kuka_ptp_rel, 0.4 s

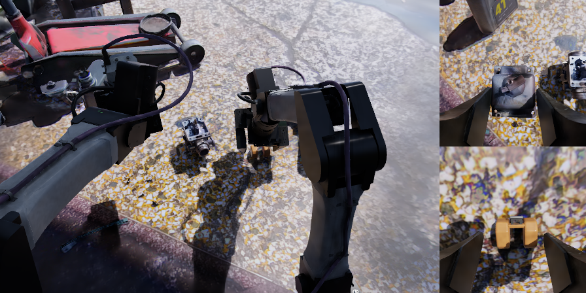R joints -5 108 67 -21 4 8, 406 -274 29, 45 -12 -88, -25 -97 0, 75. L joints -35 97 79 -20 -30 -21, 423 25 205, 85 3 -53, 2 -100 -2, 56. Camera -123 7 750, 60 -20 -77, -31 -95 0

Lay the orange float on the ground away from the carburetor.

R: PTP_REL {A1 -0.02, A2 -2.12, A3 2.81, A4 -5.01, A5 0.00, A6 0.00}
R: GRIP(74.6)
L: PTP_REL {A1 -2.59, A2 5.80, A3 5.55, A4 -0.94, A5 -2.15, A6 -1.90}
L: GRIP(14.5)
